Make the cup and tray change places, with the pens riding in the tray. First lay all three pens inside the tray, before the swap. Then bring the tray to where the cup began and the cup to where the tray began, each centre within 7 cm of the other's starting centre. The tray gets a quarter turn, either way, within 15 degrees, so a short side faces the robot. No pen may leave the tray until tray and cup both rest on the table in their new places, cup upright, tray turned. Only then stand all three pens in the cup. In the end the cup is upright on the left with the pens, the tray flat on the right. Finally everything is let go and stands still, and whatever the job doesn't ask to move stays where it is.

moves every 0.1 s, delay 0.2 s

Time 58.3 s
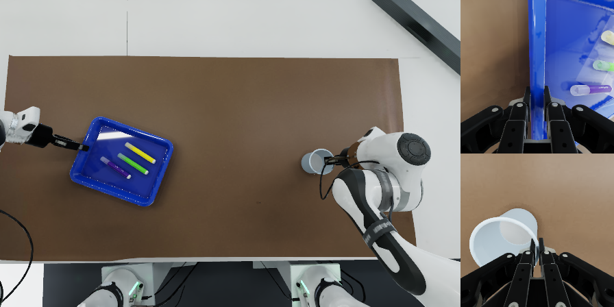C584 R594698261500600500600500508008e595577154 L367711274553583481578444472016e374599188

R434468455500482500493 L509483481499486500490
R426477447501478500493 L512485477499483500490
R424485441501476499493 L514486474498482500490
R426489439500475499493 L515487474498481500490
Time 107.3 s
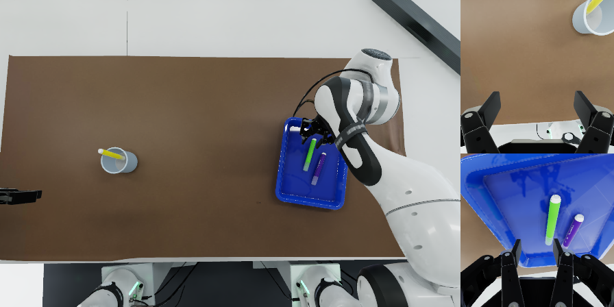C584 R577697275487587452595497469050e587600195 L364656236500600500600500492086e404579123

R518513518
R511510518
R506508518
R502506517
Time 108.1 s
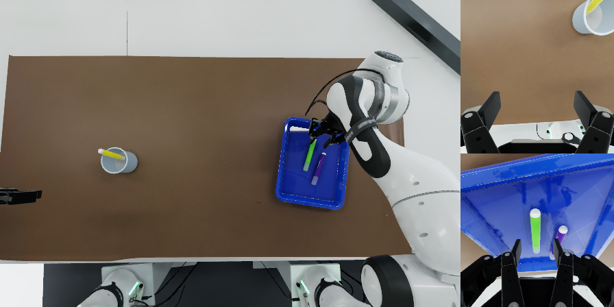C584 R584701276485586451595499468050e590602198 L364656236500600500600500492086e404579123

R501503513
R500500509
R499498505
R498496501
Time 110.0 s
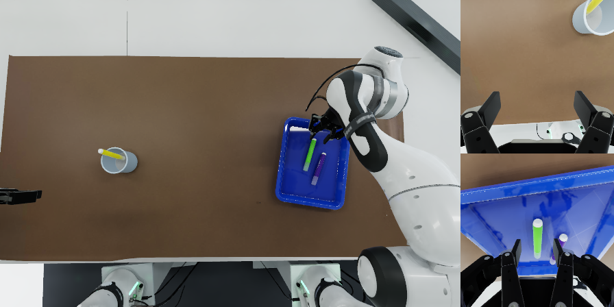C584 R585702280485587453595500469050e590605200 L364656236500600500600500492086e404579123

hold
hold
hold
R500508502
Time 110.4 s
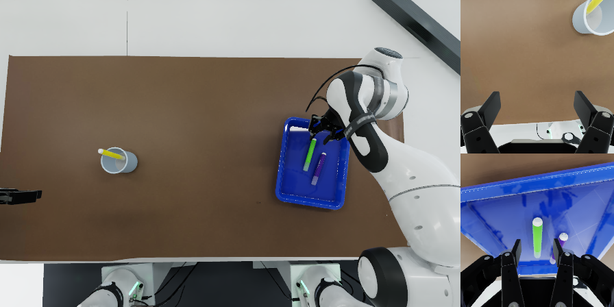C584 R584702279484586452595500469050e590605200 L364656236500600500600500492086e404579123

R500516502
R500521502
R500524501500501500500
R500523502
R500521503
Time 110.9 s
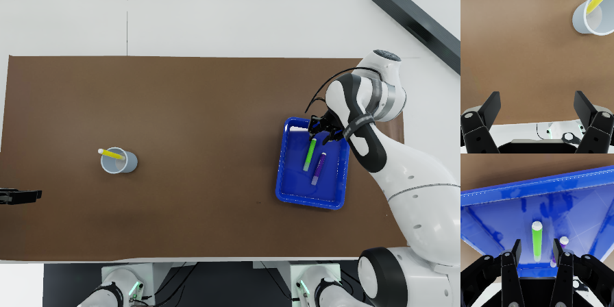C584 R585705279484587453595500468050e590605200 L364656236500600500600500492086e404579123

R500519504
R500517505
R500514505
R499511505
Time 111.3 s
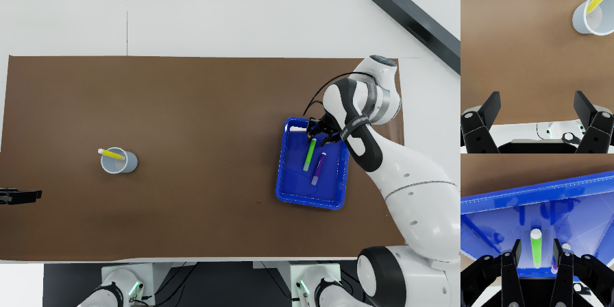C584 R585709279483587453594500467050e590605201 L364656236500600500600500492086e404579123

R499509505
R499507506
R499507506500498500460
R500506505500499500460
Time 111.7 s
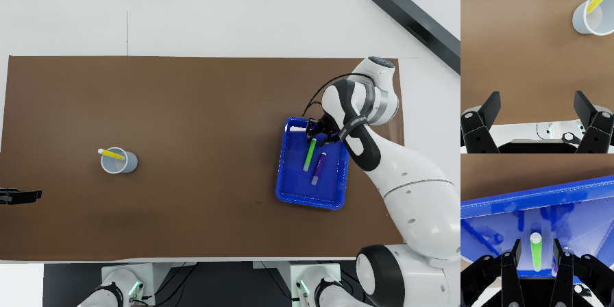C584 R585710279483587453594500466050e590606201 L364656236500600500600500492086e404579123

R500505505500499500460
R500502505500499500466
R501502504500499500481
R501502503499500499484
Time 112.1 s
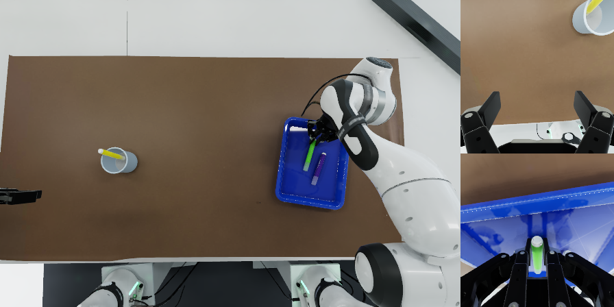C584 R584712279483587453594500467018e590607202 L364656236500600500600500492086e404579123

R501502502499500499484
R501502501499500499484
R502502501
R502502500
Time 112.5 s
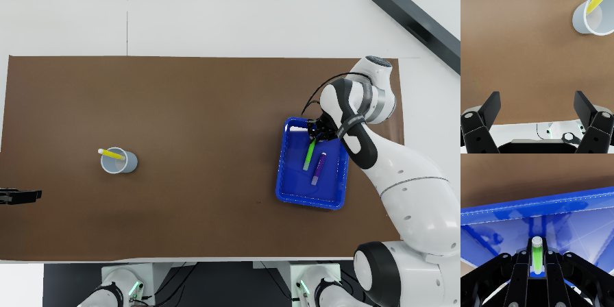C584 R584712280484587453595500468016e590607202 L364656236500600500600500492086e404579123

R502502500
R502502500
R502490500
R502479500
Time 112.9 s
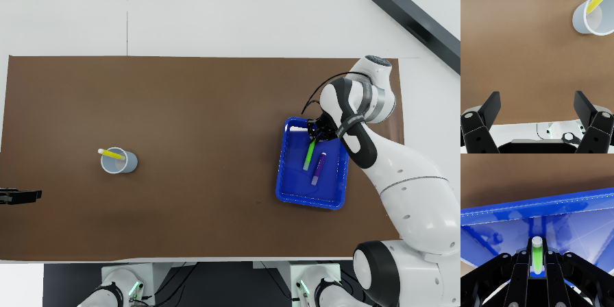C584 R584712280484586452595500468016e590608202 L364656236500600500600500492086e404579123

R498457499
R494437497
R478429493502499498490
R462427489505498497490
R439439484510494496490
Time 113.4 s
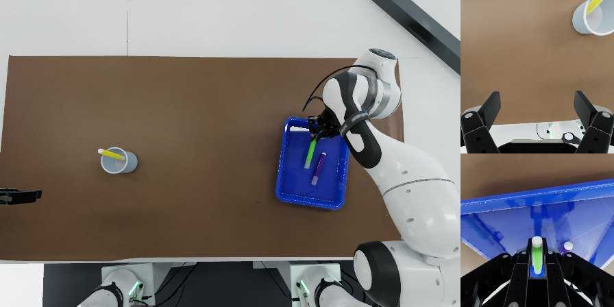C584 R583704282483586452595501469016e589606201 L364656236500600500600500492086e404579123

R423450478513491495490
R416461474518488493490
R417468471521486492490
R420470470524484493490
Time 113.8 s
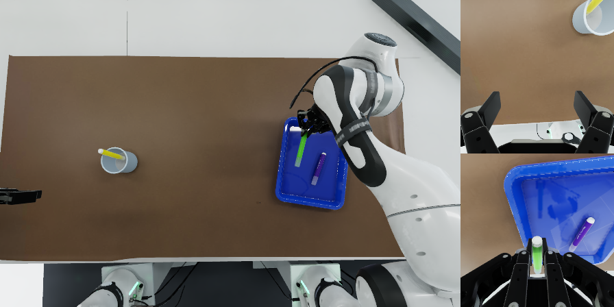C584 R564687282486591461597504476016e585599194 L364656236500600500600500492086e404579123

R423469469526483494490
R426469471528482495490
R427469472530481496490
R427469473531480497490
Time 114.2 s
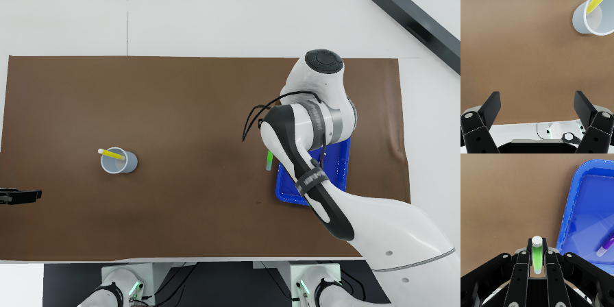C584 R534679279495598482600504494016e578590181 L364656236500600500600500492086e404579123

R427469474532480498490
R427469474533479500490
R426469476533479501490
R426469476532479503490
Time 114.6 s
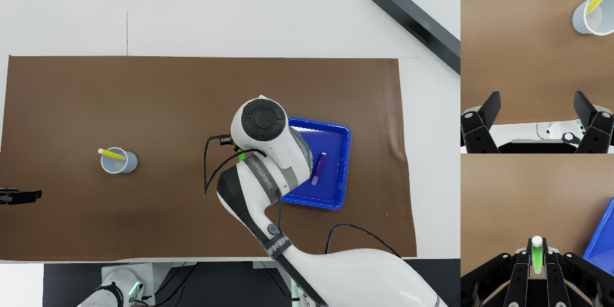C584 R507671275496599512599502517016e575585170 L364656236500600500600500492086e404579123

R426468477532479504490
R425468478531480505490
R424467478530481506490
R421467478528482507490
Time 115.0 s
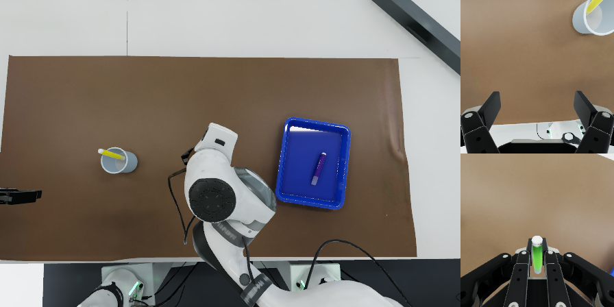C584 R480663271486590542592496539016e573583164 L364656236500600500600500492086e404579123

R418469480526482508490
R414471482523484508490
R410470486522485508490
R408472489518488507490
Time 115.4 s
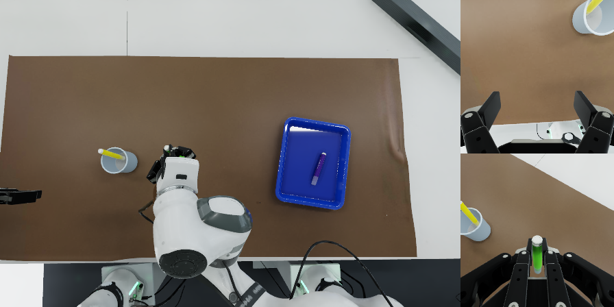C584 R456655266470574561583489554016e569584163 L364656236500600500600500492086e404579123

R406475491516490507490
R411481492512493506490
R415485494510495505490
R426490496507498503490
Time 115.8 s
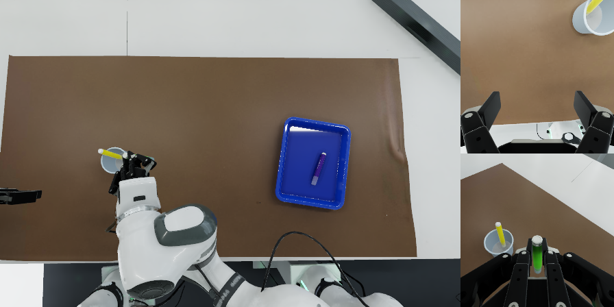C584 R431649261458561567576484563016e559590166 L364656236500600500600500492086e404579123

R435492497506500503490
R446492498505500502490
R455493498504500501490
R465492499504500501490
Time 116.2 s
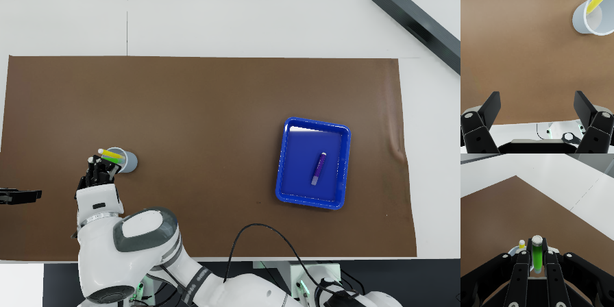C584 R410650258454557568575484564016e546601170 L364656236500600500600500492086e404579123

R471491498503500501490
R481490498
R489489498
R494488497
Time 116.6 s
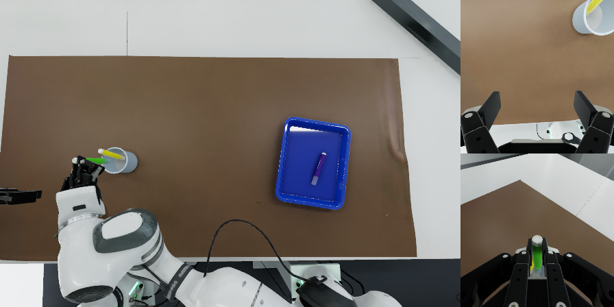C584 R400651258453555569575483564016e539609172 L364656236500600500600500492086e404579123

R497487497
R499488496
R499489495
R499491495
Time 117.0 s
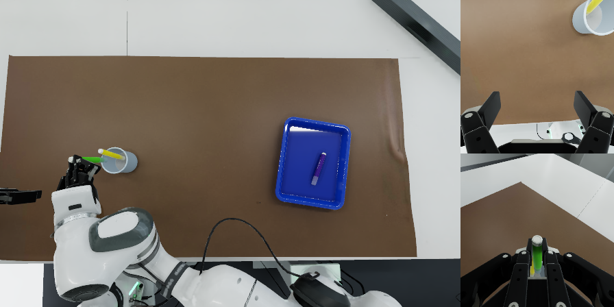C584 R398651259453554569575483564016e537612172 L364656236500600500600500492086e404579123

R500494496
R501496497
R502498499
R503499500
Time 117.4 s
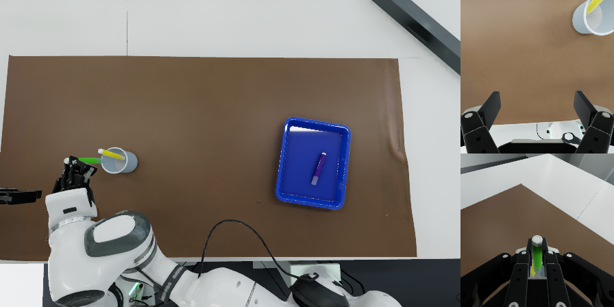C584 R397649258453554570575483564016e537612172 L364656236500600500600500492086e404579123

R503500500
R503500500
R503500500
R503500500
R503501500
R503501500
R503502500
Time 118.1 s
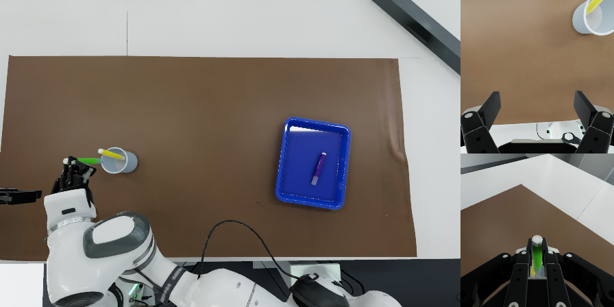C584 R397648258453554570575483564016e537612172 L364656236500600500600500492086e404579123

R502502500
hold
hold
hold
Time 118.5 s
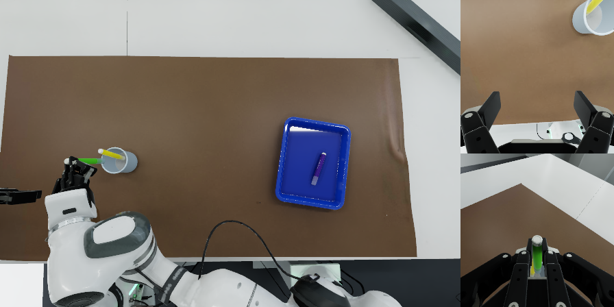C584 R398648258453554570575483564016e537611172 L364656236500600500600500492086e404579123

hold
hold
R499509500
R499518500
R499528500
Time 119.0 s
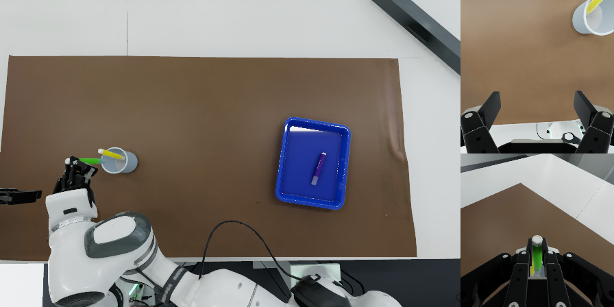C584 R398649258453554570575482564016e537611172 L364656236500600500600500492086e404579123

R498534500
R496537499
R494538499
R492537497503500502490
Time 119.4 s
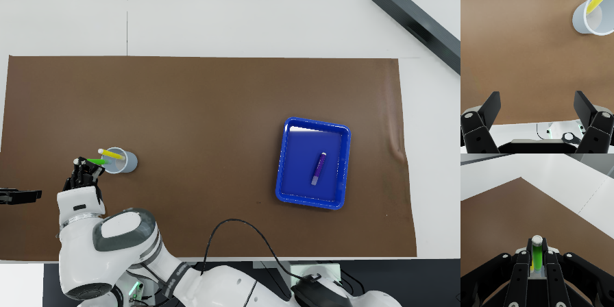C584 R399656258454556569575483564016e537611172 L364656236500600500600500492086e404579123

R490536497503500502490
R489535496503500502490
R489534495503500502490
R488534495503499502490
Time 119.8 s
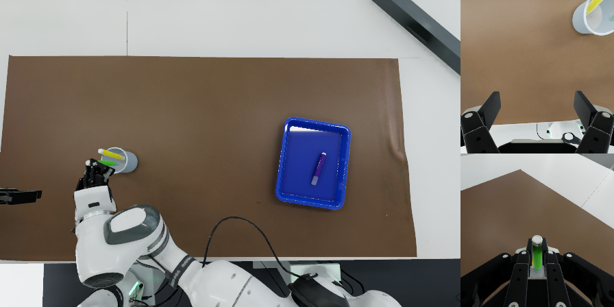C584 R400667257455557569575483564016e536613172 L364656236500600500600500492086e404579123

R488534495503499502490
R489531495503499502490
R489527496503499502490
R489521496503499502490
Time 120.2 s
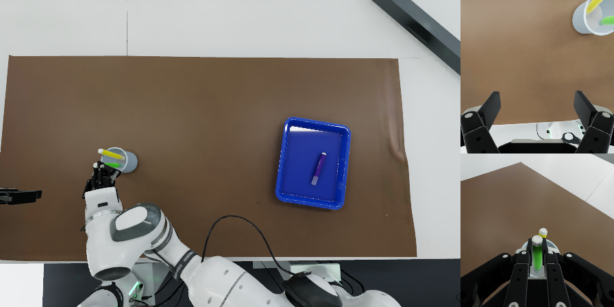C584 R400677256455557569575483564016e534616172 L364656236500600500600500492086e404579123

R489517496503499502490
R489511497503499503490
R489507497503499503490
R489504498503499503490
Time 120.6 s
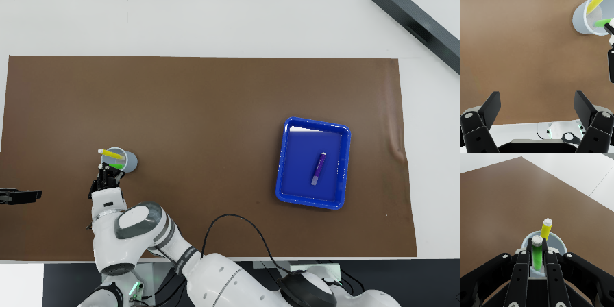C584 R400683256455557569575482564016e532618172 L364656236500600500600500492086e404579123

R490502498503499502490
R490502498503499502490
R490502498503499502490
R490502498503499502490
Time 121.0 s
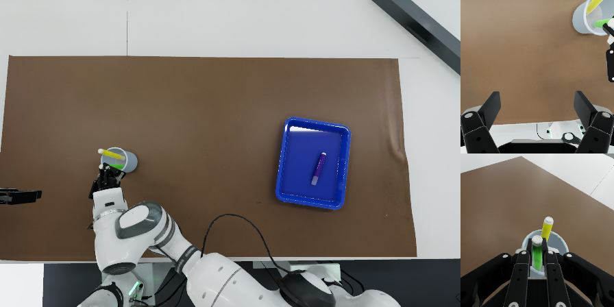C584 R399684256455557569575483564016e532619172 L364656236500600500600500492086e404579123

R491501500
R493500502
R495499503
R498498503
